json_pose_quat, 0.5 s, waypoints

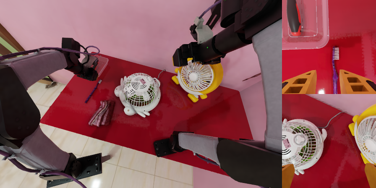R 280 -277 308, 48 1 -88, 0 -100 -1, 93. L 447 149 80, 37 -21 -91, -50 -87 0, 26. Camera 25 -7 568, 46 -19 -87, -20 -97 10
{"right": {"position": [0.280, -0.277, 0.308], "rotation": [0.006, -0.969, 0.001, -0.248], "gripper": 0.093}, "left": {"position": [0.447, 0.149, 0.080], "rotation": [0.055, 0.944, -0.250, 0.208], "gripper": 0.026}}

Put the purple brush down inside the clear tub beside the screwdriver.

{"left": {"position": [0.373, 0.181, 0.099], "rotation": [0.042, 0.950, -0.262, 0.164], "gripper": 0.040}}
